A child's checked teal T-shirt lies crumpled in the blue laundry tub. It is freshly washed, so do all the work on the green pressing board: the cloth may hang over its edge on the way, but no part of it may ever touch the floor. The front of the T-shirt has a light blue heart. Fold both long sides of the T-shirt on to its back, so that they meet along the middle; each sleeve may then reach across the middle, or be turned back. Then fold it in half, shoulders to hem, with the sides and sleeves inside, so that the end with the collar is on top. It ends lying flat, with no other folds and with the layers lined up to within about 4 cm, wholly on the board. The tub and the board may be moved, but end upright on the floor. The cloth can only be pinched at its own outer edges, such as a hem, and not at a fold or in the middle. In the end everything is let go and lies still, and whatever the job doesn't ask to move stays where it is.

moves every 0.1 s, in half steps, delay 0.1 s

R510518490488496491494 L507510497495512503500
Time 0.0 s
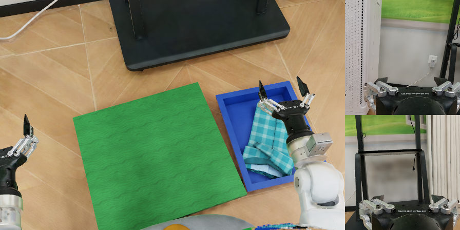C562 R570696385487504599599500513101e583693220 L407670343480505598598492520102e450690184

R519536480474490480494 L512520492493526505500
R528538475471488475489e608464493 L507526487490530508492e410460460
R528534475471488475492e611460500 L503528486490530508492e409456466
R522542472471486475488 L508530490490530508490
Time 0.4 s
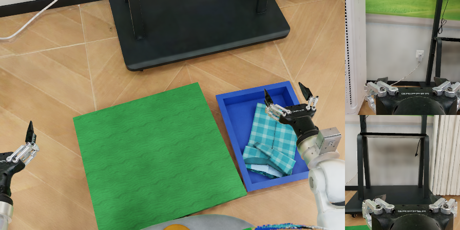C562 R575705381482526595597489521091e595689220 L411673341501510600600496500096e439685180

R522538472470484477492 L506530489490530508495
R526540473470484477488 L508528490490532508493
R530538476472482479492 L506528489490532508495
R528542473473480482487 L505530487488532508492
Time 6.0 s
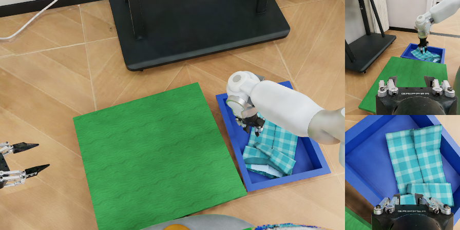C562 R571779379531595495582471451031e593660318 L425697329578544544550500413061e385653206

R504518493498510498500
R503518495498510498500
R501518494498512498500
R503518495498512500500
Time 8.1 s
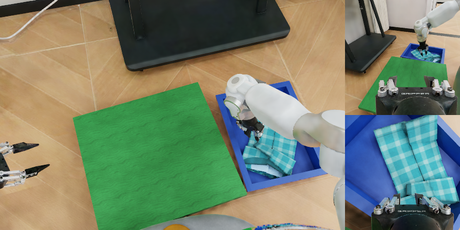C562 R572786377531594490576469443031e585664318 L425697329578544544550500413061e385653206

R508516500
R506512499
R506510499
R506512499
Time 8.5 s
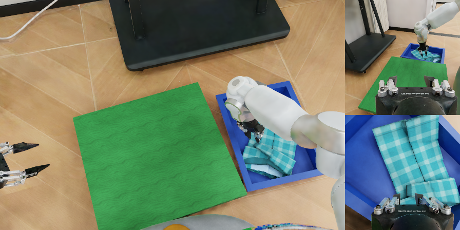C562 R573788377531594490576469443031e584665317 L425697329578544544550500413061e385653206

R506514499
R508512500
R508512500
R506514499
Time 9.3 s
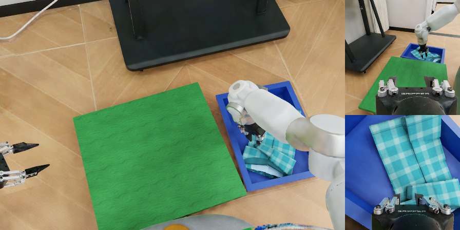C562 R575793377531594490576469443031e581666317 L425697329578544544550500413061e385653206

hold
hold
R502500502500498500469
R500500502500500500469
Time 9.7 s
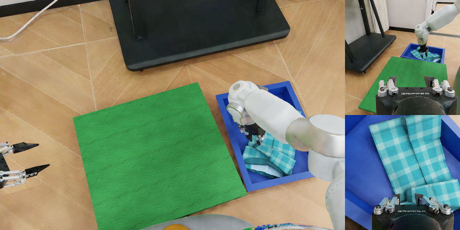C562 R575793377532594490576469443021e581667317 L425697329578544544550500413061e385653206

R500500502500500500480
R500498502500500500490
R500498500500500500490
R500498500500500500490
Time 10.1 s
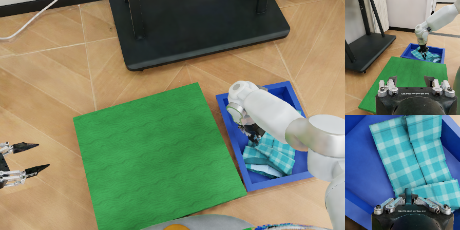C562 R575793377532594490576469443011e580667317 L425697329578544544550500413061e385653206

hold
hold
hold
hold
hold
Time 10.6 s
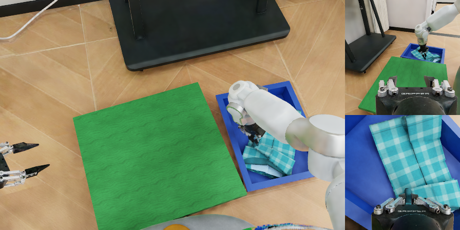C562 R575793377532594490576469443011e581667317 L425697329578544544550500413061e385653206

hold
hold
hold
R502482502507486504490
R503462503512470509490
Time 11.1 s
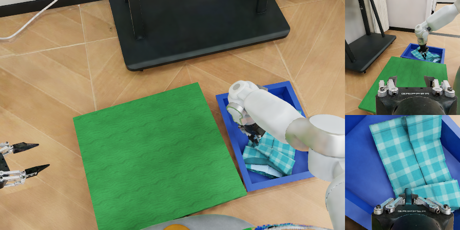C562 R575792378531595493578470445011e586665316 L425697329578544544550500413061e385653206

R507454495514462511490
R498454491514462511490
R494454490514462511490
R495454493514462511490
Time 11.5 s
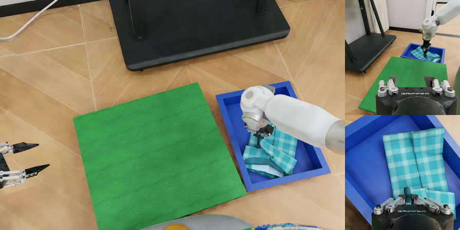C562 R577782378524596511591481464011e607657312 L425697329578544544550500413061e385653206

R497452495514462511490
R499452496514464511490
R501452494514464509490e566464459
R502452492514464509490e563464456
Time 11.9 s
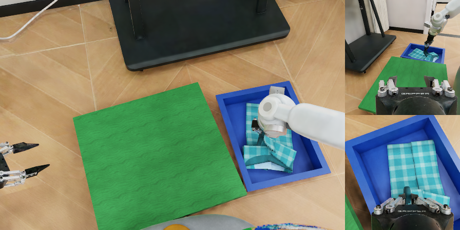C562 R578772379513595527599490488011e621648305 L425697329578544544550500413061e385653206

R498454491512464511490
R502454492512464511490
R503452495508464510490
R508450493507466508490
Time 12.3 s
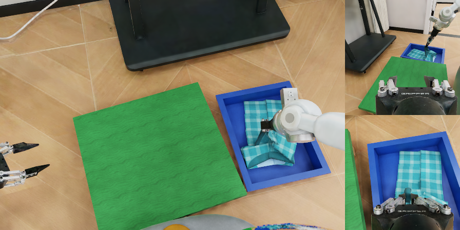C562 R578763378497593536599498514011e632640298 L425697329578544544550500413061e385653206

R506446499505464507490
R505446495501462506490
R508444500497464505490
R508442502495464503490
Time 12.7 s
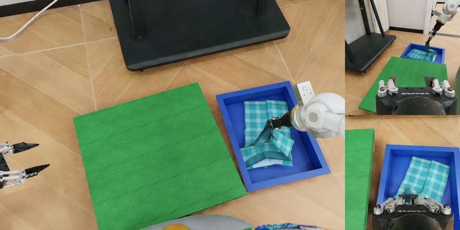C562 R579752377482593534592503540011e638632293 L425697329578544544550500413061e385653206

R509440506495464503490
R511442506495464503490
R513442507493464503490
R513442505493464503490
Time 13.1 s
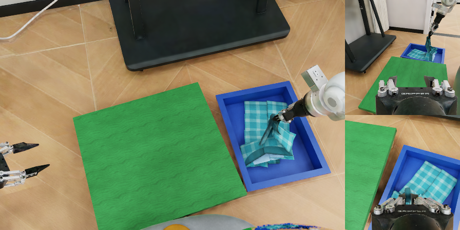C562 R580741376472593523577508564011e639626292 L425697329578544544550500413061e385653206

R512440509495464503490
R513442507495464503490
R510438508496464501490e491470523
R508436508496464499490e489468524
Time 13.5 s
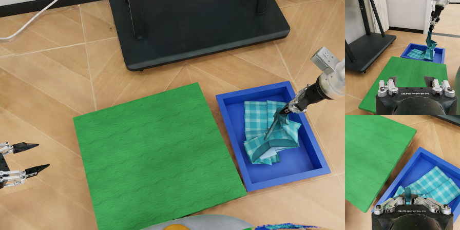C562 R581729376465593510557513581011e639622294 L425697329578544544550500413061e385653206

R508428508501466496490
R506424510504470493490
R503414507509470488490
R501406506512470484490
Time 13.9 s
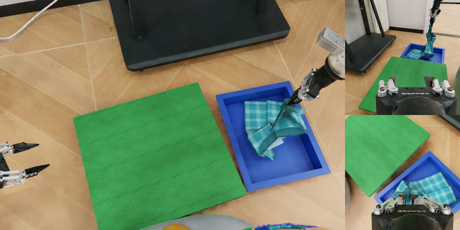C562 R584715377470595503536508593011e638616296 L425697329578544544550500413061e385653206

R497398503514472483490
R497394503517474479490
R496392501519472478490
R494390501521472480490
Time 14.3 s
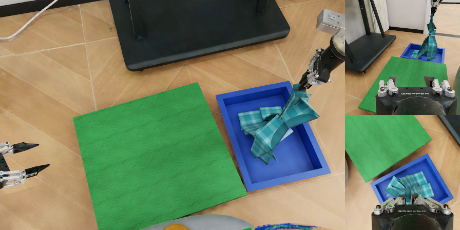C562 R584695378484598509517494598011e639610294 L425697329578544544550500413061e385653206

R491392502518474481490
R489392504516476481490
R477390509516478485490
R469390512513478487490
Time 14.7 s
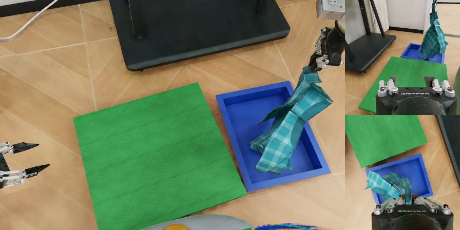C562 R583674378494598518499482598011e639604293 L425697329578544544550500413061e385653206

R462390514510480490490
R454392514508482493490
R451394516505486497490
R453392518503488497490
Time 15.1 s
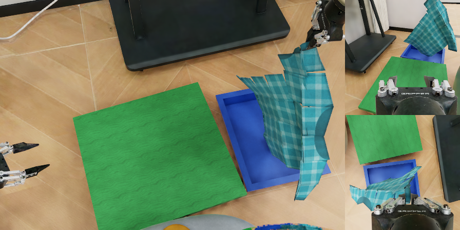C562 R573654380496598522485478596011e634593297 L425697329578544544550500413061e385653206

R451396518503488495490e448394513
R450404516505488495490
R442424512505490495490
R433440506503490497490e446434513
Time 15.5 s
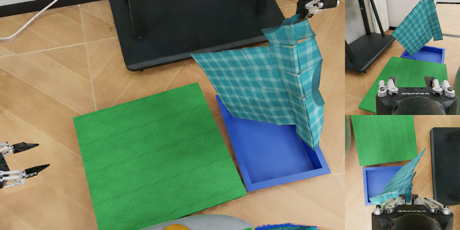C562 R562635382496597523476476594011e624576300 L425697329578544544550500413061e385653206

R429462497501490496490e448442513
R433474498503490497490
R447488497500492498490
R444494494500494498490
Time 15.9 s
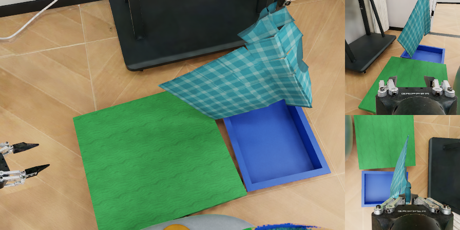C562 R549630381496597524469476592011e615567303 L425697329578544544550500413061e385653206

R435498490500494498490e454460504
R435500490500492498490e453454500
R444498492503492497490
R442500492502492498490
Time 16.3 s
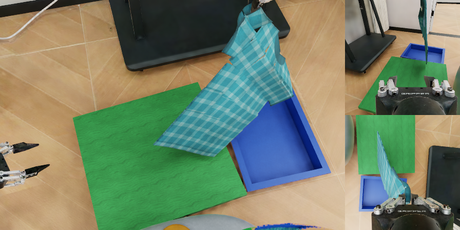C562 R536629379495597524464476590011e607561304 L425697329578544544550500413061e385653206

R441500489500492498490
R463502492e460466493
R472502496500498498490e462460486
R481498502503498497490
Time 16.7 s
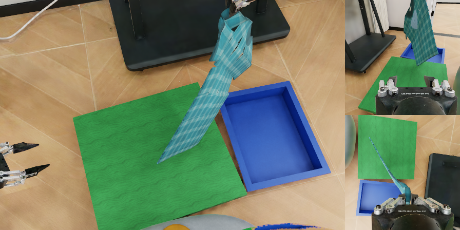C562 R527630377495597524461476589011e601557305 L425697329578544544550500413061e385653206

R476498499
R476498499e470474489
R478500497500498500490e467468485
R489496502
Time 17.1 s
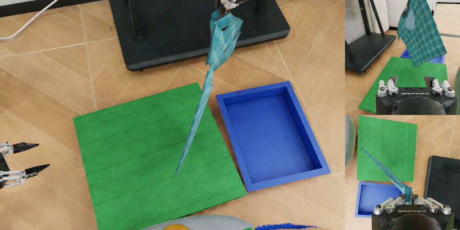C562 R522630376494597524458476588011e596552304 L425697329578544544550500413061e385653206

R491498502502498498490
R487498501
R484498499e470476485
R486500499e467472481
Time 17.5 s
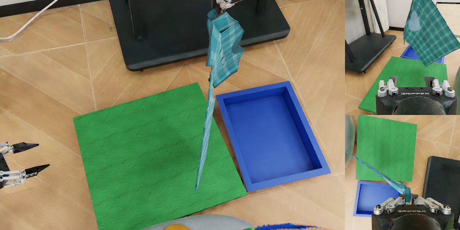C562 R519630376493597523457476587011e592549302 L425697329578544544550500413061e385653206

R501498504
R505498505
hold
hold
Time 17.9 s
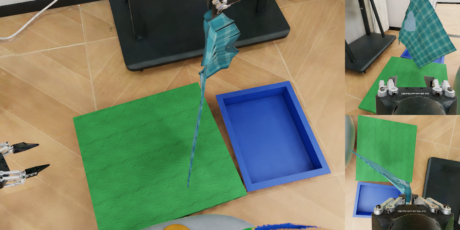C562 R519630376495597524457476587011e589547300 L425697329578544544550500413061e385653206

hold
hold
hold
hold
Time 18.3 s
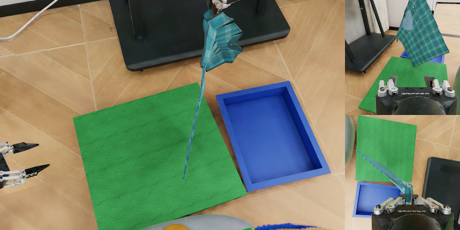C562 R519630376495597524458476587011e589547300 L425697329578544544550500413061e385653206

hold
hold
hold
hold
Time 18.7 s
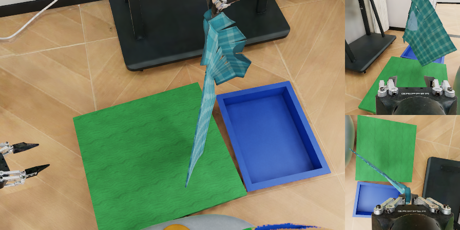C562 R519630376495597525458476587011e589547300 L425697329578544544550500413061e385653206

hold
hold
hold
hold
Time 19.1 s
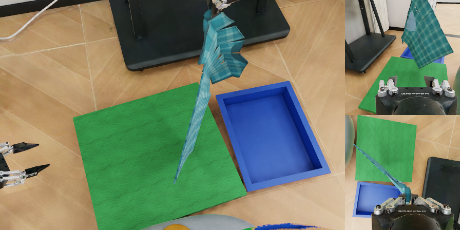C562 R519630376495597525458476587011e589547300 L425697329578544544550500413061e385653206

hold
hold
hold
hold
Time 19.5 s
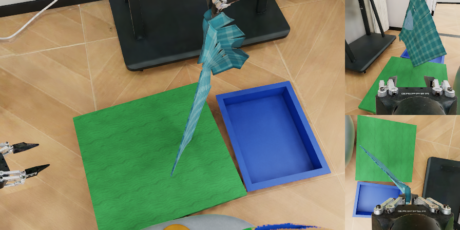C562 R519630376495597525458476587011e589547300 L425697329578544544550500413061e385653206

hold
hold
hold
hold
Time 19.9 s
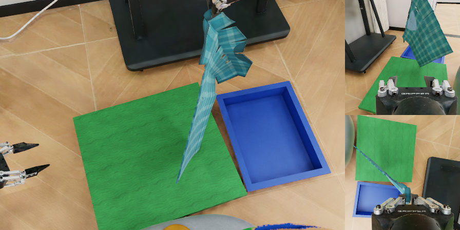C562 R519630376495597525458476587011e589547300 L425697329578544544550500413061e385653206

hold
hold
hold
hold
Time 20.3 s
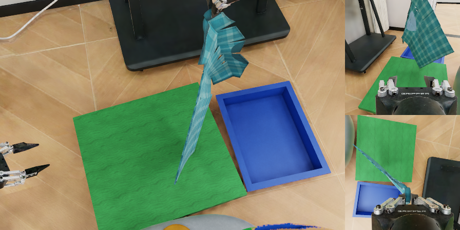C562 R519630376495597525458476587011e589547300 L425697329578544544550500413061e385653206

hold
hold
hold
hold
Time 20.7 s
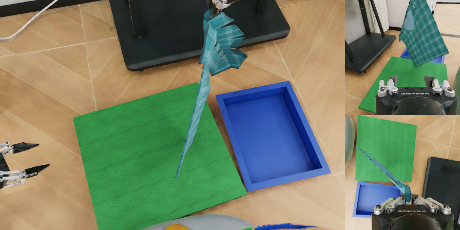C562 R519630376495597525458476587011e589547300 L425697329578544544550500413061e385653206

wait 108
R500500500500510500490
R500500500500524502490
R500498500500528502490
R502498502500528502490e470474479
